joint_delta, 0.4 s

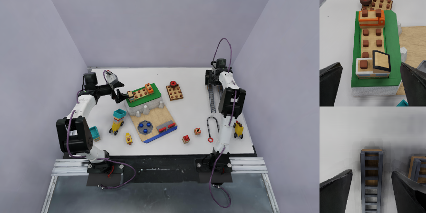R joints -8 139 117 -36 -3 -5, 566 -378 40, 56 -2 -83, -4 -100 0, 56. L joints 8 90 63 -11 66 36, 387 202 200, 42 -88 -25, -90 -43 -1, 88. Camera -173 14 950, 51 -2 -86, -1 -100 1

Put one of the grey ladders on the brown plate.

R500502479514500499499 L500500500500500500499
